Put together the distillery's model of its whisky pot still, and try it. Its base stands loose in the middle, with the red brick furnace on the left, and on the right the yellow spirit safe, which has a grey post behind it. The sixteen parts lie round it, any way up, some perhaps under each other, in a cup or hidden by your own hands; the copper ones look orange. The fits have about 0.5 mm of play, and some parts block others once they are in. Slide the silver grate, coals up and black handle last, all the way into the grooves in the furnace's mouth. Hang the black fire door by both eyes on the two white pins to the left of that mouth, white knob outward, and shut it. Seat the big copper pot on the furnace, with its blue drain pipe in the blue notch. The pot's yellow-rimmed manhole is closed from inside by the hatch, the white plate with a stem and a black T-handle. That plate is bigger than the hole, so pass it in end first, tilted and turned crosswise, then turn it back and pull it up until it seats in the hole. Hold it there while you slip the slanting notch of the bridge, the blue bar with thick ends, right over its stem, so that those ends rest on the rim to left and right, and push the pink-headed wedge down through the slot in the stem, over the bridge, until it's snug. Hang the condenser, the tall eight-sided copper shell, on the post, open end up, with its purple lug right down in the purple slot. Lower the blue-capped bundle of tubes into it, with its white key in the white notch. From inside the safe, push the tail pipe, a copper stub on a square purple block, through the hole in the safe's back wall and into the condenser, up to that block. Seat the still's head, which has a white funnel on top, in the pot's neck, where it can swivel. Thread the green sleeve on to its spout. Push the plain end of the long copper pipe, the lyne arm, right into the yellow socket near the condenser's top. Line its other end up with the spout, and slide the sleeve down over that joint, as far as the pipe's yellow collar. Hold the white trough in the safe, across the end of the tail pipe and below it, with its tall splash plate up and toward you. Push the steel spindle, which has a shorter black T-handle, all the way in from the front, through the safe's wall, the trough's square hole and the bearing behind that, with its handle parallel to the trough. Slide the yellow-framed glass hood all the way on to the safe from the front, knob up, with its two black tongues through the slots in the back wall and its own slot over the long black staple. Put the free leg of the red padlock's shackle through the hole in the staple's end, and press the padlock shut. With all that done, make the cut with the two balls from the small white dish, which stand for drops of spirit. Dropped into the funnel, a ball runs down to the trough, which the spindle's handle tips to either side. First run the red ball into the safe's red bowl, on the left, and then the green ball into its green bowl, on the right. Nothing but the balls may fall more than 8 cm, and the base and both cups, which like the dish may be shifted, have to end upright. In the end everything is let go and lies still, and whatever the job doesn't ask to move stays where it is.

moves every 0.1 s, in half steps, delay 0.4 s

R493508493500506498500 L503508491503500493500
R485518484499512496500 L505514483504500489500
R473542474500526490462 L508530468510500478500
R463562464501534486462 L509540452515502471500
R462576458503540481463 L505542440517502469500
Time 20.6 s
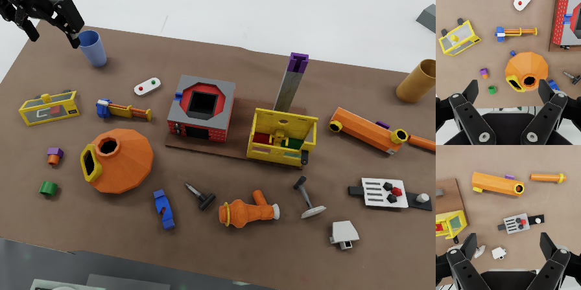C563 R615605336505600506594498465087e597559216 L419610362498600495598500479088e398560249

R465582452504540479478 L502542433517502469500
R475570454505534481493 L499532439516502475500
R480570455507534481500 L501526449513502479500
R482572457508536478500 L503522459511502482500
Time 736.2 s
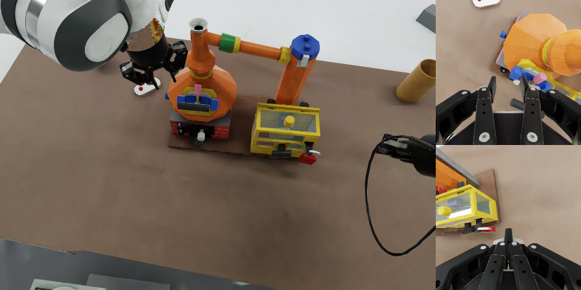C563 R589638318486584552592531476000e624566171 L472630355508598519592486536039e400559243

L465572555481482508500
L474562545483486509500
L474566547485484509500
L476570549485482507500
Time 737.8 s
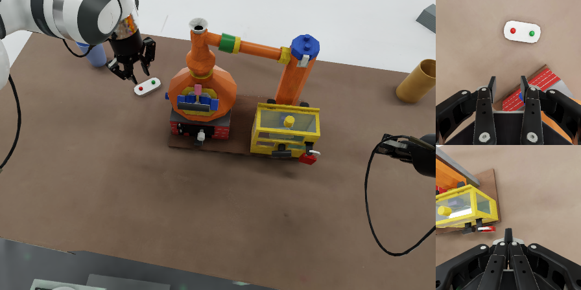C563 R588638318486584552592531476000e624566171 L447659383502600502572497569039e410568269

L489568539494492503500
L496560531494496503500
L502556524494498503500
L504554520494498503500
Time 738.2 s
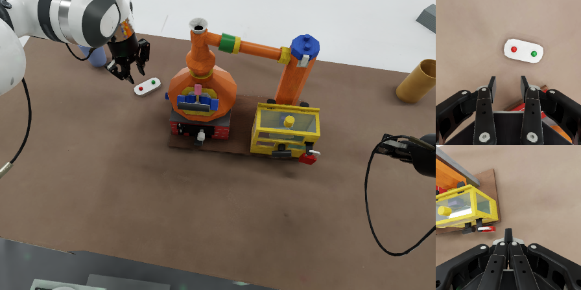C563 R588638318486584552592531476000e624566171 L441668391502600502567497574039e411572276

L504556520
L503554518
L504548513
L506546511
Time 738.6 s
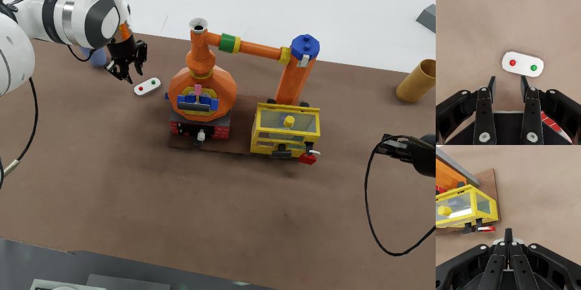C563 R588638318486584552592531476000e624566171 L438673395501600502565498576039e411575281

L508546509
L508548509
L508552509
L507548507
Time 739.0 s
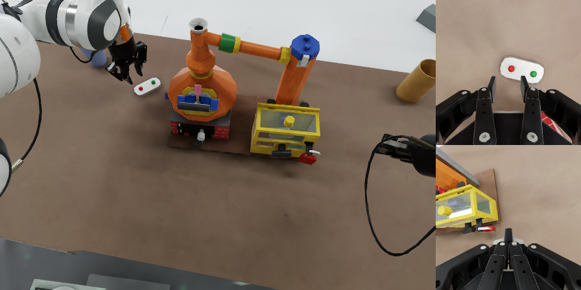C563 R588638318486584552592531476000e624566171 L437676397501600502564498576039e411577283

L509542504
L511538504
L511534502
L511532502
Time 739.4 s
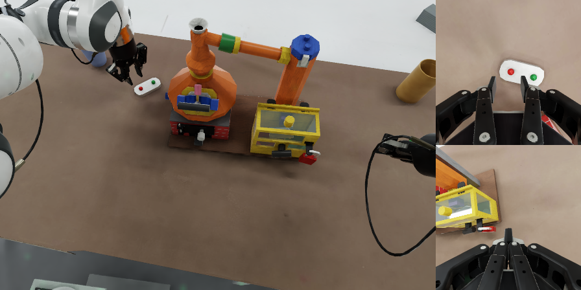C563 R588638318485584552592531476000e624566171 L436678398500600502564498577039e411578284

L511534502
L509530503
L505522503
L502510502
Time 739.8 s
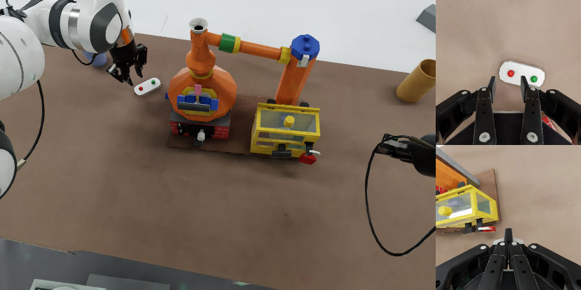C563 R588638318485584552592531476000e624566171 L436679398500600502564498577039e411579285

hold
L497492496
L497492494
L497494492
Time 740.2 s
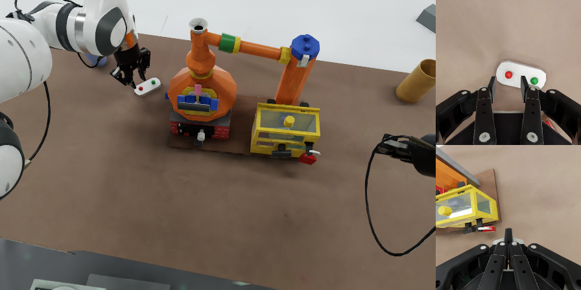C563 R588638318485584552592531476000e624566171 L438684399501600500565499576039e412581287

L497496492
L497496492
L497496494
L497496494
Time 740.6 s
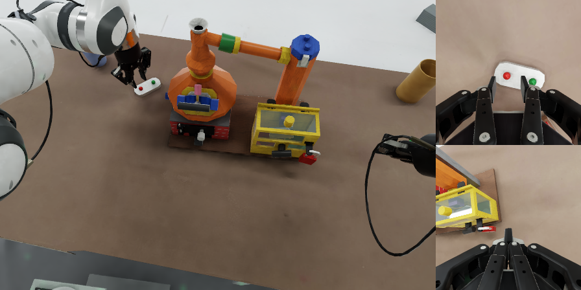C563 R588638318485584552592531476000e624566171 L438684399501600500565500576039e412581288

L497496494
L497496494
L497498494
L497500494
L497500494
L497502496
hold
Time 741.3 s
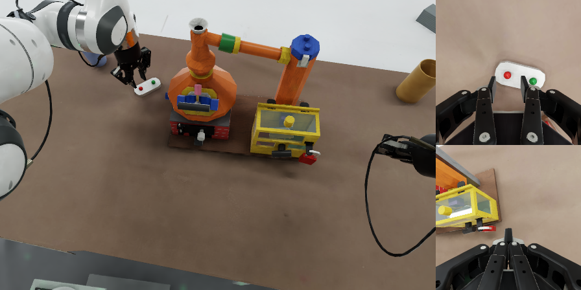C563 R588638318485584552592531476000e624566171 L438683399501600500565500576039e412581288

hold
hold
hold
hold
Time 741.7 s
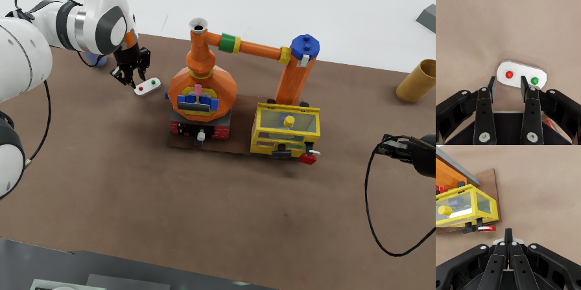C563 R588638318485584552592531476000e624566171 L437683398500600499565500576039e412581287

L503508504
L503514504
L503524504
L503528506
L505530507
L506530509
L506530511
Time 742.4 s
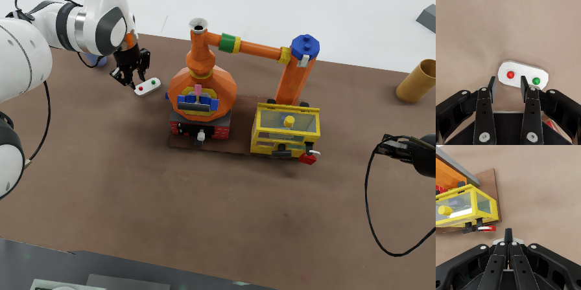C563 R588638318485584552592531476000e624566171 L437684398500600499565501576039e412581287

L506532511
L504534513
L505528515
L505522515
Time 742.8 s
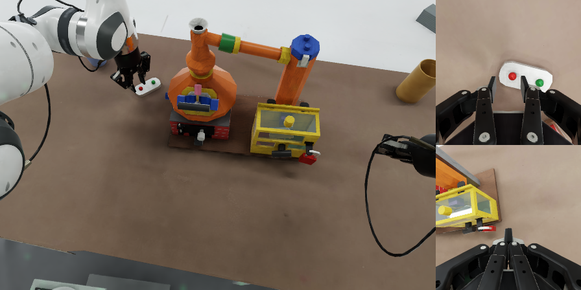C563 R588638318485584552592531476000e624566171 L437686397500600499565501576039e412581287

L507518515
L507516515
L507514515
L507514515
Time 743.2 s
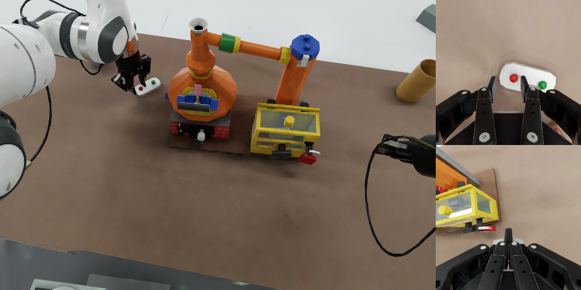C563 R588638318485584552592531476000e624566171 L437689397500600499565501576039e412581287

L505514515
L504510513
L504504511
L504500509
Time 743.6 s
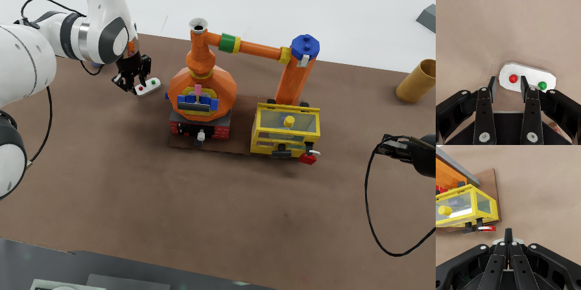C563 R588638318485584552592531476000e624566171 L437689397500600499565501576039e412581288

L503498504
hold
hold
L499498496
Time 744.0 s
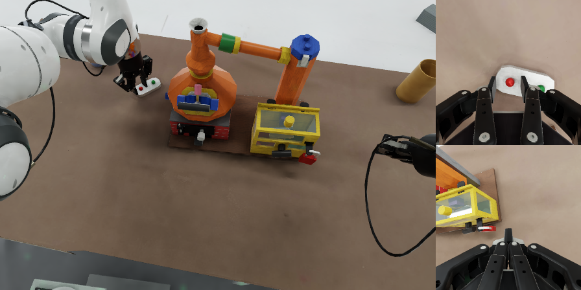C563 R588638318485584552592531476000e624566171 L437691398500600500565500576039e412583289

L499498496
L499498496
L499498496
L499498496
L499498496
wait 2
L500498498500500498460
L500498498500500498460
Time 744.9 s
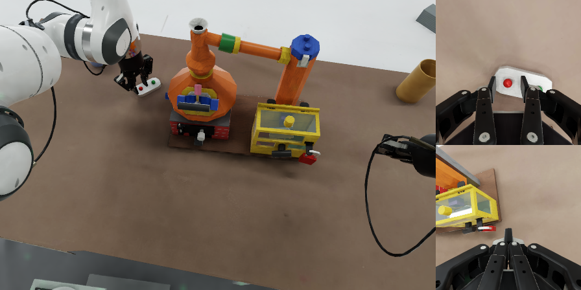C563 R588638318485584552592531476000e624566171 L438691399500600500565500576039e413583289

L500500498500500498462
L500502498500500500477
L500502498500500500487
L500502498500500500487
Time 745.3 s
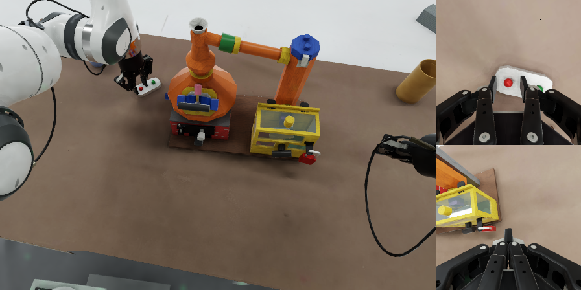C563 R588638318485584552592531476000e624566171 L438691399500600500565500576030e413583289

L500502498500500500487
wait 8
L500488498
L502474498
L509444494504500497490
L516416489506500497490
L529382482507498495490
L540360474509498492490
L551346466513498492490
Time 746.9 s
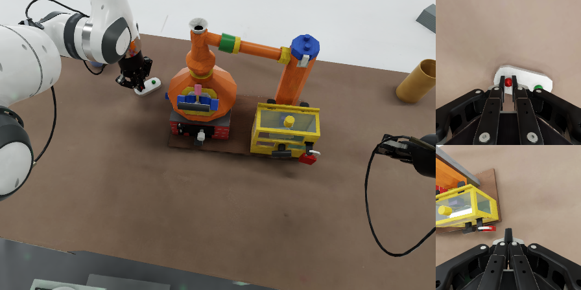C563 R588638318485584552592531476000e624566171 L438690399500600500564500576013e413583289

L554342462514498489490
L557344457514498489490
L557346455514496489490
L555348457514496489490
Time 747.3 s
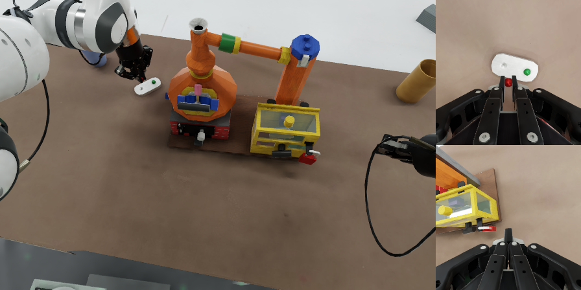C563 R588638318485584552592531476000e624566171 L442676398503600504564495577013e412578284

L555350457514496489490
L556352459514498489490
L556352459514498489490
L560352461514498489490
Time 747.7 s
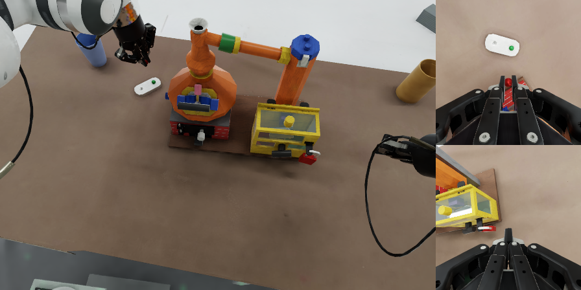C563 R588638318485584552592531476000e624566171 L451654395508599512563485577013e410571274

L566354462514496489490
L574358460516496489490
L580362459516496489490
L586374458515498491490
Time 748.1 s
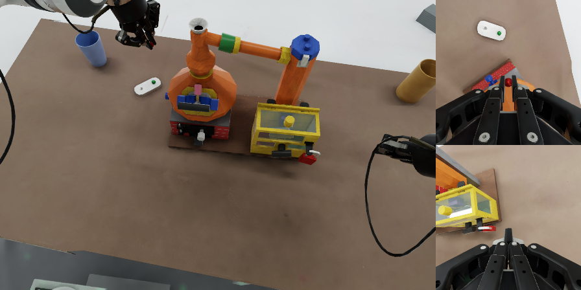C563 R588638318485584552592531476000e624566171 L460633390514597520561476576013e408566265

L586386456515498493490
L574412462513498496490
L558438471510496500490
L539456481509496503490
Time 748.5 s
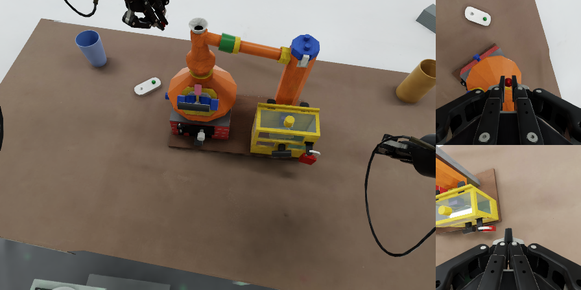C563 R588638318485584552592531476000e624566171 L472613384521594527557466574013e407563258

L525466489509496503490
L519474492507498505490
L515480493507498505490
L515482493507498505490
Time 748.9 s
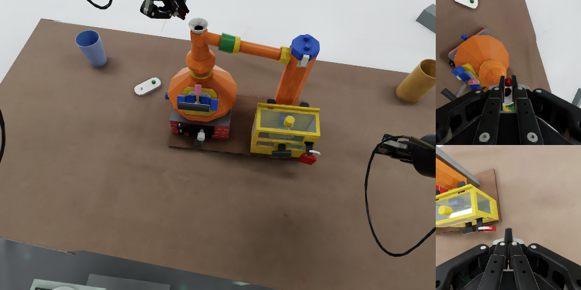C563 R588638318485584552592531476000e624566171 L484602378525592531555460573013e407562255

L515484495507498505490
L512484498507498505490
L512488498507498503490
L512492500507498503490
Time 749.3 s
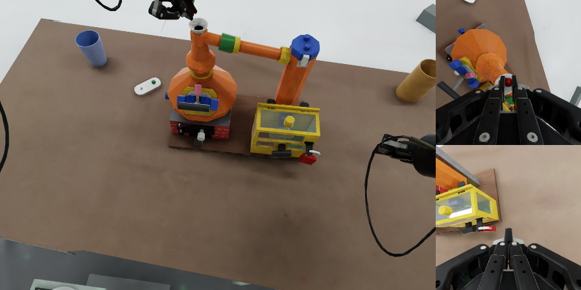C563 R588638318485584552592531476000e624566171 L488601376526591532555459573013e408562255

L509492503507498503490
L507492503507498505490
L503490506507498505490
L501490508509496504490
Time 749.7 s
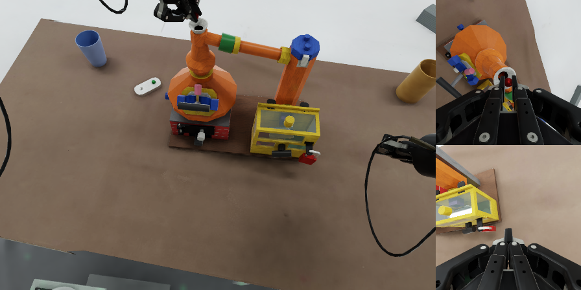C563 R588638318485584552592531476000e624566171 L490601374526591532555459573013e408562254

L501490508507496503490
L501490508507498503490
L501490506507498503490
L501492504
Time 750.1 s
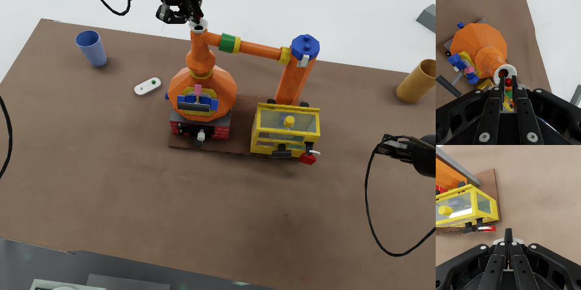C563 R588638318485584552592531476000e624566171 L491601373526591531555459573013e408562254

L500494502
L500496500
L498496500
L498496500
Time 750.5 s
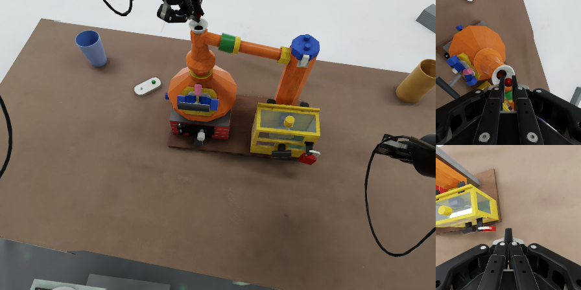C563 R588638318485584552592531476000e624566171 L491600374524591534555458573013e409562254

L498496500
hold
hold
hold
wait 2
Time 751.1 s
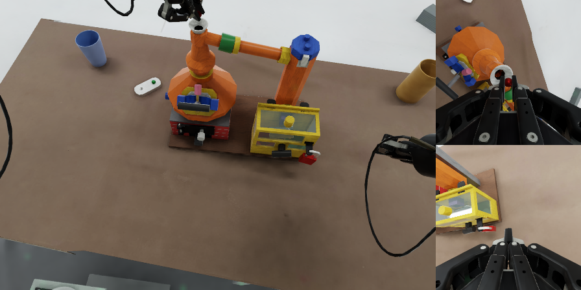C563 R588638318485584552592531476000e624566171 L492600374524591535555458572013e409562254

hold
L498506498
L498512498
L495516497
L495522497
L497520496
L498514498
L498510498
L498506498
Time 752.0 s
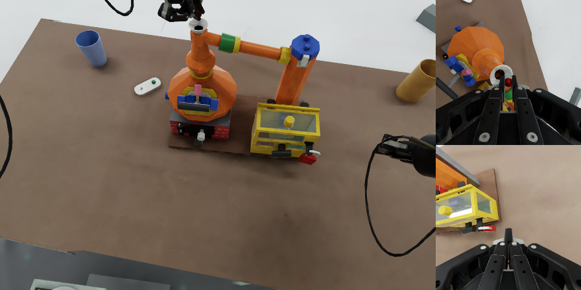C563 R588638318485584552592531476000e624566171 L492600374523591535555458572013e409562254

L498506498
L498506498
L498506498
L496504499
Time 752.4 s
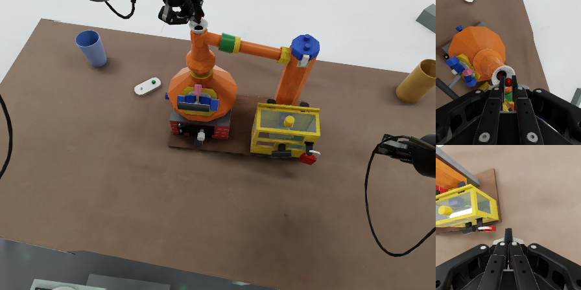C563 R588638318485584552592531476000e624566171 L491601374523591535555458573013e409562254

L495500497
L496498499
L498498498
hold
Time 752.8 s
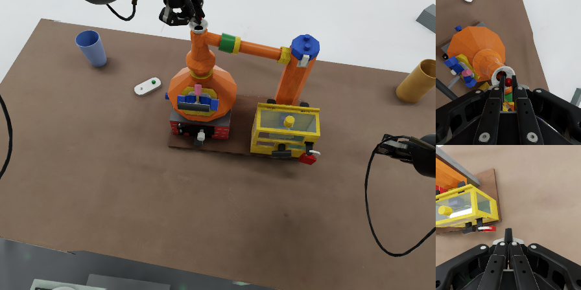C563 R588638318485584552592531476000e624566171 L492602374523591535555458572013e409562254

hold
hold
hold
L502500502500500500514
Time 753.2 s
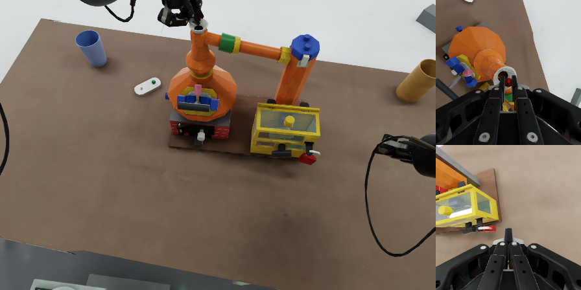C563 R588638318485584552592531476000e624566171 L491602374523591535555458572013e408562253

L502500502500500500510
L502500502500500500510
hold
hold
hold
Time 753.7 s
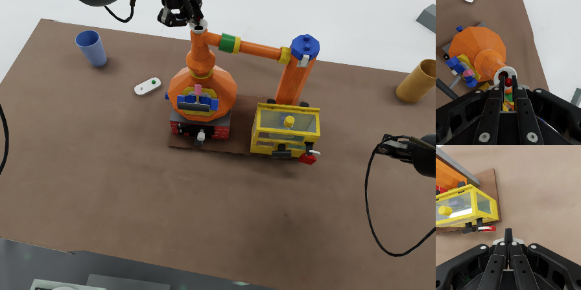C563 R588638318485584552592531476000e624566171 L491602374523591535555458572017e408562253

hold
hold
hold
hold
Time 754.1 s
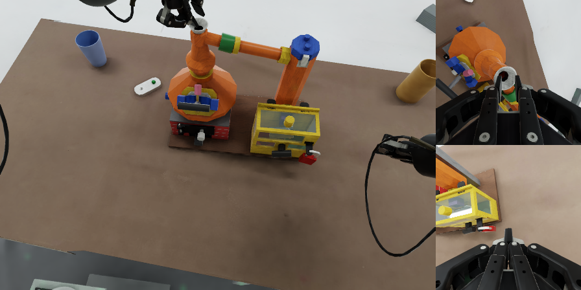C563 R588638318485584552592531476000e624566171 L491602374523591535555458572023e408562253

hold
hold
hold
hold
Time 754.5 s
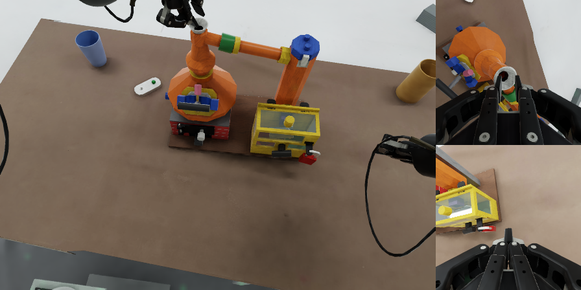C563 R588638318485584552592531476000e624566171 L491602374523591535555458572023e408562253

hold
hold
hold
hold
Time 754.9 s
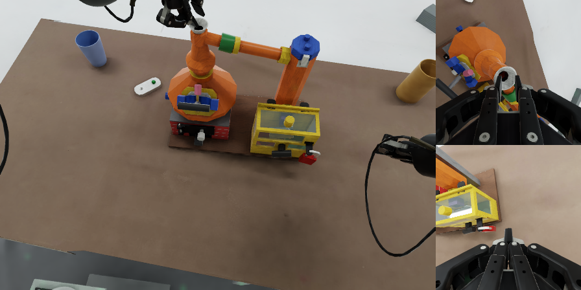C563 R588638318485584552592531476000e624566171 L491602374523591535555458572023e408562253

hold
hold
hold
hold
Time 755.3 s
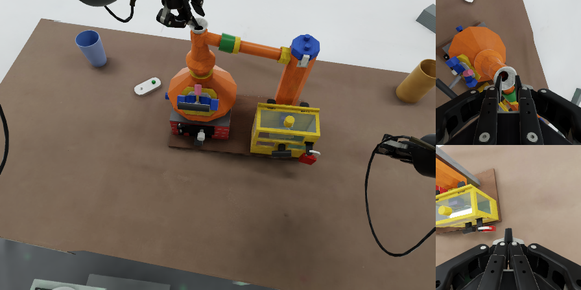C563 R588638318485584552592531476000e624566171 L491602374523591535555458572023e408562253

hold
hold
hold
hold
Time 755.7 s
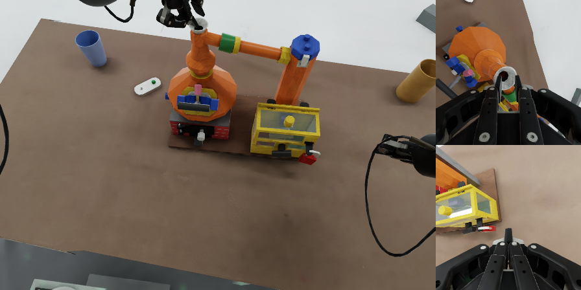C563 R588638318485584552592531476000e624566171 L491602374523591535555458572023e408562253

hold
hold
hold
hold
